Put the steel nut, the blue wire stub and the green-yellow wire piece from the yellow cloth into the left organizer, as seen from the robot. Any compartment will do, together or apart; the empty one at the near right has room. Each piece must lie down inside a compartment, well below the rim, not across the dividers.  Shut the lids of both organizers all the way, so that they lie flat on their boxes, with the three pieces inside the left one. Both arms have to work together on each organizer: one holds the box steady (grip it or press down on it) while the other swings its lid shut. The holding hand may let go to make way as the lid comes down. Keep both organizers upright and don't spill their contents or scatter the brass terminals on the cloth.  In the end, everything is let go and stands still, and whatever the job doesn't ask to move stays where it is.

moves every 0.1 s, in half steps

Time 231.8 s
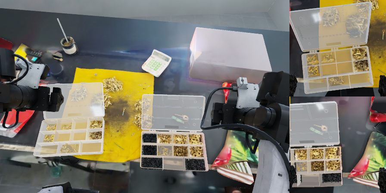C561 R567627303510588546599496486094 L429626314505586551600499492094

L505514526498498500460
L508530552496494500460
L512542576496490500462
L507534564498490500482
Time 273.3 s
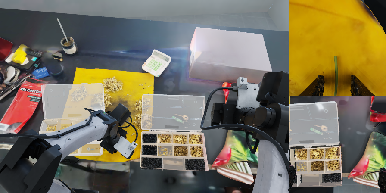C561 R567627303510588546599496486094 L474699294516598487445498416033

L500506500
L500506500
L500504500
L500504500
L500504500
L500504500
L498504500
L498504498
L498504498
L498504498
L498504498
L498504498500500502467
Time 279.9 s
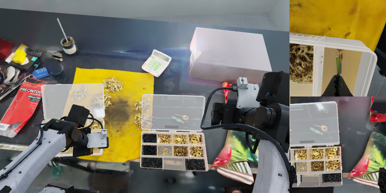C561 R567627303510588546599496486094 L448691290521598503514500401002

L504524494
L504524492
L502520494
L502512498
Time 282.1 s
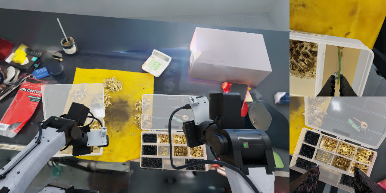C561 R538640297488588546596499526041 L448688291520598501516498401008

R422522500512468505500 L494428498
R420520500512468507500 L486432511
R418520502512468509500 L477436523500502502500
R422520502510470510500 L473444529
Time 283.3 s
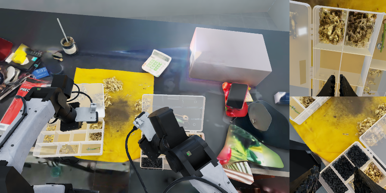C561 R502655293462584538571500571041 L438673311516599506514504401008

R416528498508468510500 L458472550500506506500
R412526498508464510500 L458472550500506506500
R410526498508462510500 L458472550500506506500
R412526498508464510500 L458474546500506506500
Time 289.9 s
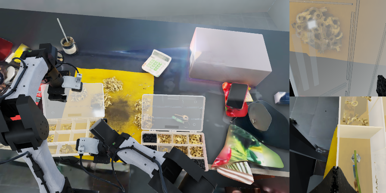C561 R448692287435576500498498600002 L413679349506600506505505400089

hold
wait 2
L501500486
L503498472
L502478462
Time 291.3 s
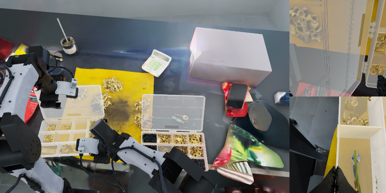C561 R448692286435576500498498600002 L414667335506600508505508400090

L503446394494500498500
L503454402494500498500
L505460394492500496500
L507468392494500496500
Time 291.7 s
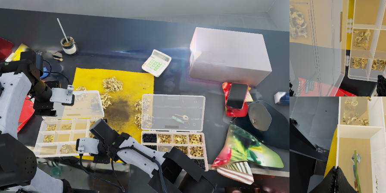C561 R448692286435576500498498600002 L414663324506600507506507400090

L505474402494500498500
L507476404
L508480416
L506484420
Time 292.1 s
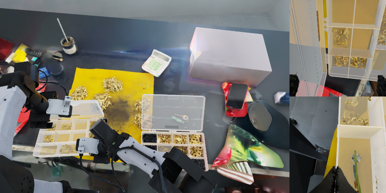C561 R448692286435576500498498600002 L415662312506600506506505400090

L505482440
L505486446
L506488450
L506490450
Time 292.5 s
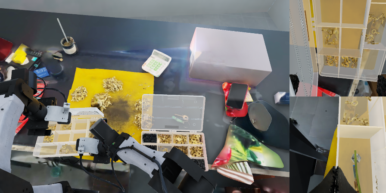C561 R448692286435576500498498600002 L415663306506600505506504400090

L504490456
L504490460
L504490462
L504488464
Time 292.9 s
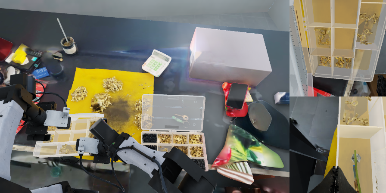C561 R448692286435576500498498600002 L415664303506600504506504400090

L504488466
L505486472
L505486478
L503484482
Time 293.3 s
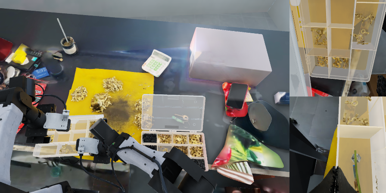C561 R448692286435576500498498600002 L415664301506600504506504400090

L503486482
L503486482
L505486482
L505486484
L505492488
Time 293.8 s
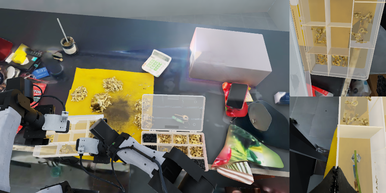C561 R448692286435576500498498600002 L415662299505600506506506400090

L504498492
L504502496
L504502498
hold
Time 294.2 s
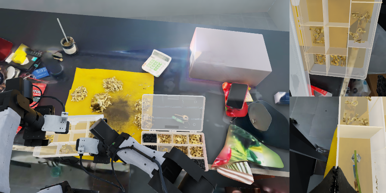C561 R448692286435576500498498600002 L415662299505600506505505400090

hold
R500500500500500500535
R500500500500500500535
R498496496496502502522
R492490494494502506500
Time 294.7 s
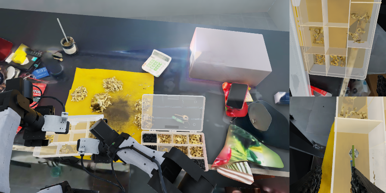C561 R449693287438578502497495600036 L415662298506600505505505400090

R492490494494502506500
R492490494494502506500
R498468494494502506500 L500502498
R504444494494502506500 L500506494
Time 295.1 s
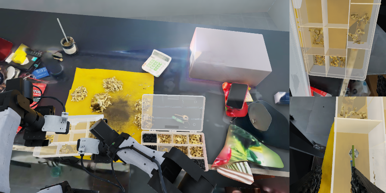C561 R450693287438578502498496600036 L416662298506600505505505400090

R524422495496500506500 L500508490
R540402496496500506500 L499508488
R538402502498498510500 L498502492
R551412512500498508500 L496502492
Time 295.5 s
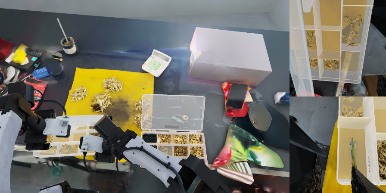C561 R455684287438578502500498600036 L416664295507600503506502400090

R561424511502496502500 L496506492504502502500
R571428513 L496510490
R548436506502492502500 L494504498
R549444516504492500500 L494506500506500502500
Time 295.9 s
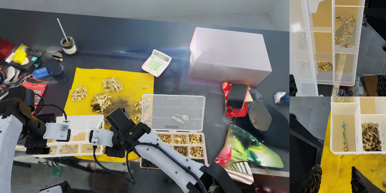C561 R465678290440580502502498600036 L417666292508600500505500400090

R555454523504492494500 L494510500508500504500
R572456535504496490500 L494516494508500504500
R555460525504496494500 L492510504510502504500
R557464521504494492500 L490510508510502506500
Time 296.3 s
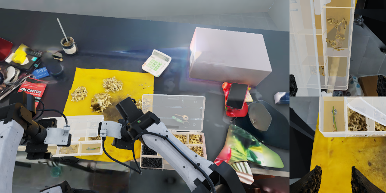C561 R474675296445583503503498600036 L417669288509600499506498400090

R565466525505494488500 L488514511510502506500
R578464538505496484500 L490520506510500506500
R562470531505496488500 L488512511512500505500
R563478527503494484500 L489512515512500505500
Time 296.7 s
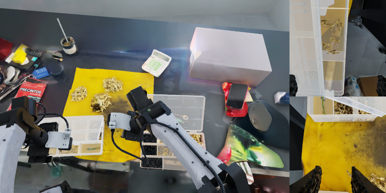C561 R483670302449586506503495600036 L417672286509600498506497400090

R569488525501494480500 L487514515512502505500
R582486536501496478500 L488522511510502506500
R565490527501498482500 L489514515510502506500
R567490525499496482500 L489514517510500508500
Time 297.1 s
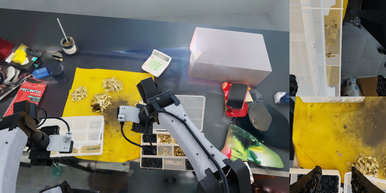C561 R493669309456590508504493600036 L418675284510599496505496400090

R569488525499496480500 L487516517510500508500
R582484536499496478500 L487524513508500508500
R567488527499498482500 L485516515510500508500
R567490521499496480500 L483516517510500508500
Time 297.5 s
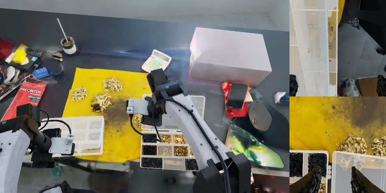C561 R502667315464593509505492600036 L418679282510599495506495400090

R571490519497496480500 L483518517510500508500
R582486530497496478500 L485524515508502508500
R569488525497498482500 L485518517508502508500
R569490521497496480500 L483514519510502510500
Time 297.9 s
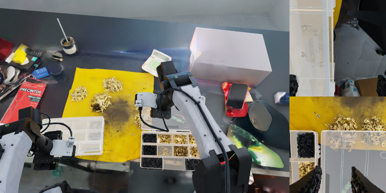C561 R512665322472595511505490599036 L418682281511599494505494400090

R571490519495496478500 L483514521510500510500
R583486528497498476500 L483518517508500508500
R571490521495498482500 L483512519508500510500
R571490517495498480500 L483512521510500510500
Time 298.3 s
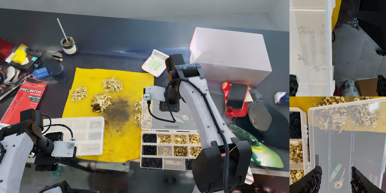C561 R522664328480597512505489599036 L418685281511599495505494400090

R571488517493496480500 L483514519510500510500
R579486524495498478500 L483514519508500510500
R571490517495498480500 L483510519508500510500
R562494507493498482500 L481508521510500510500
